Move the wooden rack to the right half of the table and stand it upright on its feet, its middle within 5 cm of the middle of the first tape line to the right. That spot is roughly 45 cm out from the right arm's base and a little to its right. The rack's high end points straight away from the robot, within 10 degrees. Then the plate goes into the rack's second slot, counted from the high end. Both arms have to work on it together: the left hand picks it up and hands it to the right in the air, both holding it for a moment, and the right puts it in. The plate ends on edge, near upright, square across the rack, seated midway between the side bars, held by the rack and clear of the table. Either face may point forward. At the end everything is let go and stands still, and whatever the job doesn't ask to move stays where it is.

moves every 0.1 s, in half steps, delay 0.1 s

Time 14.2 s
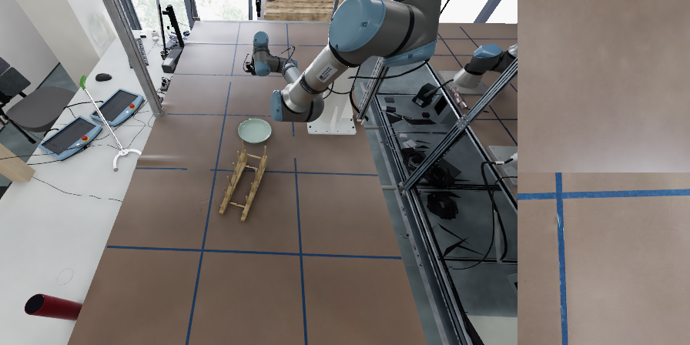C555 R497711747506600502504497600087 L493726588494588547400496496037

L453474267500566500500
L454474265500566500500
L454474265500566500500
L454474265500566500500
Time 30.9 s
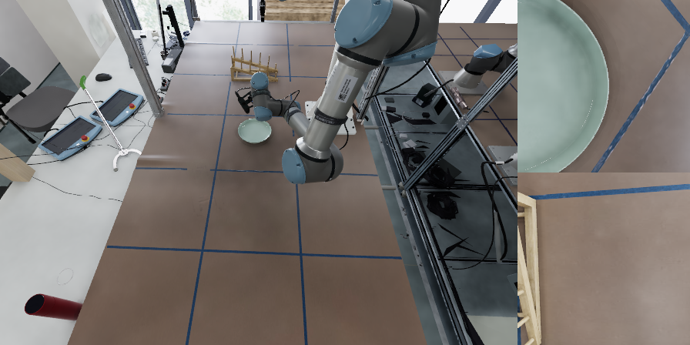C555 R503694686502599485504515599032 L495734514497589546450459576026

R524446309483498504500 L484542275493586534500
R521450327485498505500 L486536297493578532500
R515462368488500504500 L490526349495560524500
R512472403492500503500 L493518391498542516500
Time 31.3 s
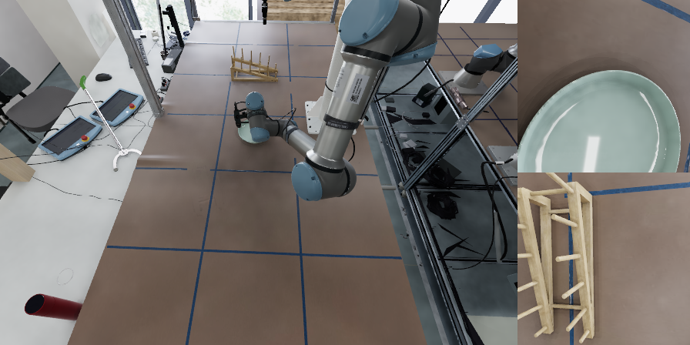C555 R506687663500598479503521598032 L493739487500590543487457589026

R508482438 L497510434498526510500
R505488466 L497504464500514506500
R503494482 L497502481499508502500
R502496490 L497500492
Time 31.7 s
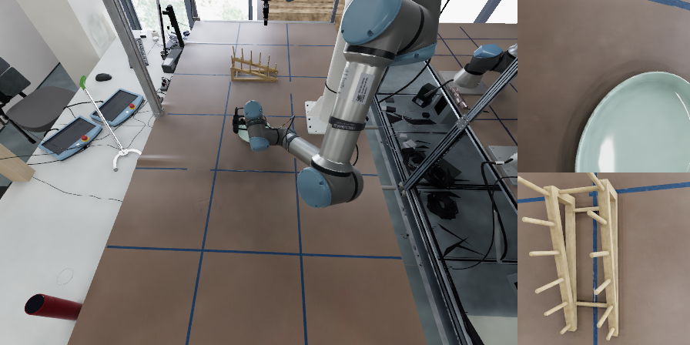C555 R507685654499597476503524597032 L493741476502591542502458591026

R500498496 L497498497
hold
hold
hold
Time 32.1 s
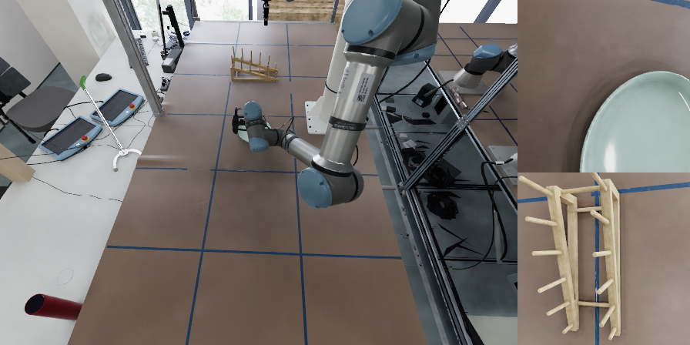C555 R507684653499597476503524597032 L492741476502591542503458591026

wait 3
L501502498
L500506496502500501500
L498520484506500500500
L495536474508500501500
L493548469509498499500
L494554467509498499500
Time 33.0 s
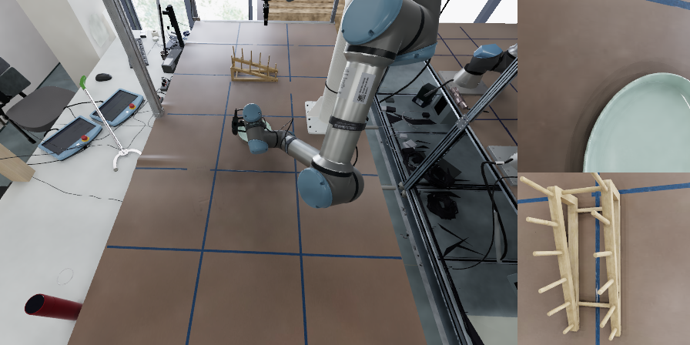C555 R507684653499597476503524597032 L492743475502590544503456590026

L494550478506498500500
L496544488
L500534496
L502524501
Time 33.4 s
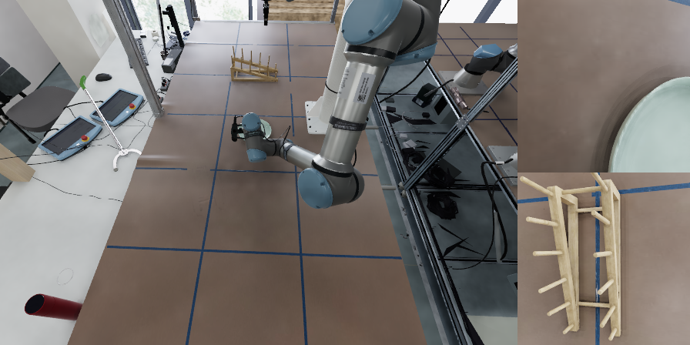C555 R507684653499597476503524597032 L491748472501589546503454589026

L503516503
L504510502
L504506502
L504504502
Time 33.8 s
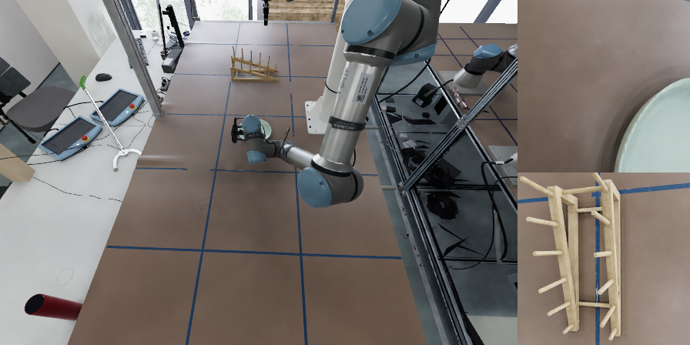C555 R507684653499597476503524597032 L491750472501588547503453588026

L502504501
L502502501
hold
hold
